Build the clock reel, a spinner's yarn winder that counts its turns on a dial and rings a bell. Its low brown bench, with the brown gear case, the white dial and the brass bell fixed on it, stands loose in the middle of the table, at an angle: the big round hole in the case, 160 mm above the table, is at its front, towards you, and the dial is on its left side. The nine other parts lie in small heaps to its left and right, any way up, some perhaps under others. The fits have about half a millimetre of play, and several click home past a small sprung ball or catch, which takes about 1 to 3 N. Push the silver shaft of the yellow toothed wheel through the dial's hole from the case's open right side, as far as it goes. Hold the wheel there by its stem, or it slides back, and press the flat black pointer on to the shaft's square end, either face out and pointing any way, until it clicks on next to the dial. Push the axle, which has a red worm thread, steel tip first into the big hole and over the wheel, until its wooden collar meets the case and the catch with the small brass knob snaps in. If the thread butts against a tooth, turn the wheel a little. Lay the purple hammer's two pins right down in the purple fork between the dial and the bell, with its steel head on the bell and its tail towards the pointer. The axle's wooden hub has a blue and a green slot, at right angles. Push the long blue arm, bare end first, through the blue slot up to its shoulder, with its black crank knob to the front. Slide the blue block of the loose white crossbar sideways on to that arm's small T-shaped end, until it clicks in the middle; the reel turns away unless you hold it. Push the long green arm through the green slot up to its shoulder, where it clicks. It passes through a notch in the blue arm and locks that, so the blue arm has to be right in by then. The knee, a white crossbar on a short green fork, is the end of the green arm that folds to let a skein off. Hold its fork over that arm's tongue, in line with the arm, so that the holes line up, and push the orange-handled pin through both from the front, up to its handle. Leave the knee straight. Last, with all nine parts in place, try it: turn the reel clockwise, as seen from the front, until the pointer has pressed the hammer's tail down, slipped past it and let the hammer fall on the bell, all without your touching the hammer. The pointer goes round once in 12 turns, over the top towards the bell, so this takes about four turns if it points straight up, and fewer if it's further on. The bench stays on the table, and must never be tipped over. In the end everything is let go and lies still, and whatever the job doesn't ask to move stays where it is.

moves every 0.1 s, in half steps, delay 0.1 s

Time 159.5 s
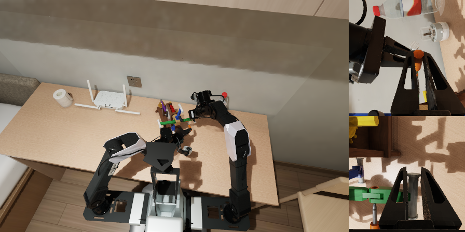C557 R524719387466585541592521533014 L521716364576522562478597493010

hold
L500500504500504500491
L500498508500506500491
L499500512
L499500512
L497500512
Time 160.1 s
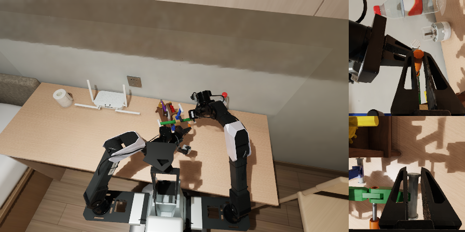C557 R524719387466585541592521533014 L521716366577521560478597494010

L497500514
L497500514
L497498514
L497498514
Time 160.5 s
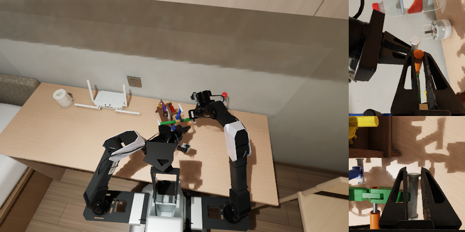C557 R524719387466585541592521533014 L520716368577521560478597494010

L497500514
L497500514
L497500516
L497498514
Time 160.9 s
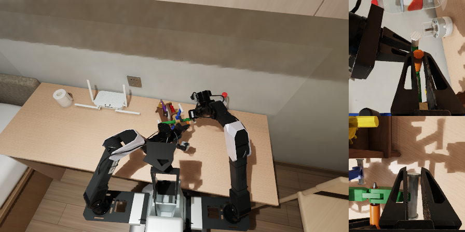C557 R524719387466585541592521533014 L519716371577521560478597494010

L497500512
L495500514
L495500514
L495500512
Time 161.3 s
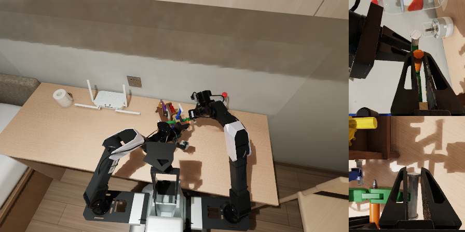C557 R524719388467584542592520533014 L519716371578521559478597494010

L500500500500500500491
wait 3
R500500500500500500540 L500502502500500500514
R502500500500500500540 L500500502500500500513
R506494502502500500540 L494500496500500500510
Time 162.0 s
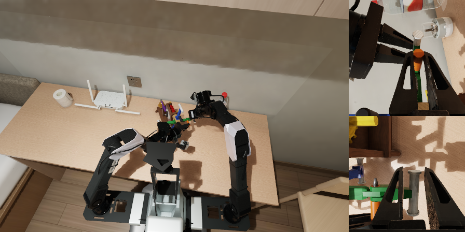C557 R524720387466585540592521533042 L519716372578522559478597494021

R508486500502500500522 L490496490
R512470493506498500508 L481490473498502502500
R513458487508492498500 L476478459
R507448484522474497500 L483460433494504506500
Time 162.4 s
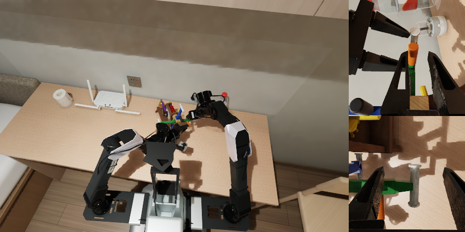C557 R525717385465585539591521536064 L516718369577524559476597492022

R501452482530458495500 L492448412490506510500
R495456478542444490500 L495418424492504508500
R491462476551434488500 L492398450494502506500
R488466466557432485500 L480376503500496496500
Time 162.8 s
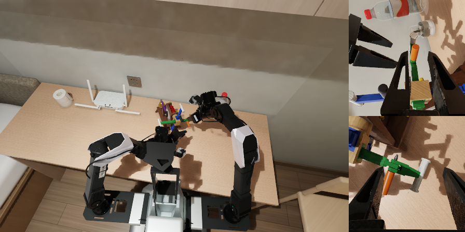C557 R523708379452576544567499574064 L514709356574538556464592485022

R490468462559434485500 L468362545504490490500
R492470456561436485500 L451362566503484488500
R494472454565440483500 L441364569503482488500
R496476452567444481500 L439384561504488492500
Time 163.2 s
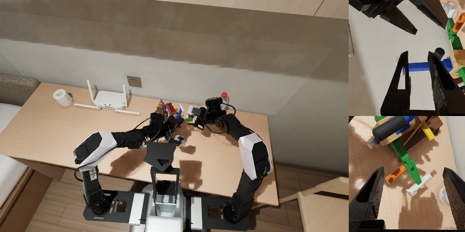C557 R520703371438562548522456587064 L506686366570534562470594483022

R498476450569446481500 L438404555504492496500
R496484462573450479500 L448472552500506508500
R495488474575454477500 L460528552497518518500
R492494490577460472500 L462592554489528527500
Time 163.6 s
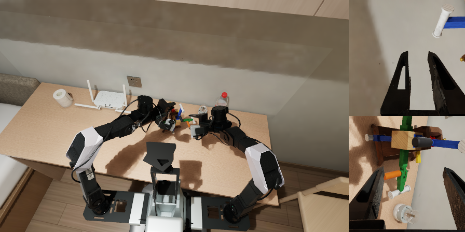C557 R519700364428548550482417553064 L497677376572535559466593486022

R488496501579464470500 L466634554483536529500
R488496503575470473500 L450650552479538521500
R488498503567474475500 L438650547475538515500
R492496500549482482500 L422630540474532503500
